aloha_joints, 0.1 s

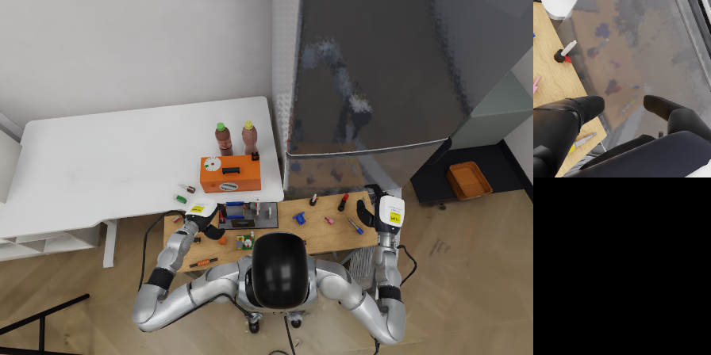R joints 55 -50 -30 -21 -8 -13 -23, 281 -314 220, 77 38 -51, 63 -35 69, 44, tips -19 95 190, -20 152 199, -18 101 111, -38 101 107, -57 105 101. L joints 54 73 29 -37 4 -2 -17, 228 178 130, -2 -51 -86, 99 -11 4, 42, tips 10 93 193, 12 151 197, 12 102 112, 31 108 109, 50 113 101. Camera -112 24 1120, 46 -1 -89, -3 -100 -1
[0.939, 1.279, 0.509, -0.638, 0.069, -0.035, -0.292, 0.40, 0.010, 0.093, 0.193, 0.012, 0.151, 0.197, 0.012, 0.102, 0.112, 0.031, 0.108, 0.109, 0.050, 0.113, 0.101, 0.952, -0.874, -0.516, -0.373, -0.140, -0.227, -0.407, 0.43, -0.019, 0.095, 0.190, -0.020, 0.152, 0.199, -0.018, 0.101, 0.111, -0.038, 0.101, 0.107, -0.057, 0.105, 0.101]

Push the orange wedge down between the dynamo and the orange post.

[1.027, 1.202, 0.496, -0.514, 0.147, -0.225, -0.276, 0.48, 0.010, 0.094, 0.193, 0.012, 0.150, 0.197, 0.012, 0.102, 0.112, 0.031, 0.108, 0.109, 0.050, 0.113, 0.101, 0.952, -0.874, -0.516, -0.373, -0.140, -0.227, -0.407, 0.48, -0.019, 0.095, 0.190, -0.020, 0.151, 0.199, -0.018, 0.101, 0.111, -0.038, 0.101, 0.107, -0.057, 0.105, 0.101]
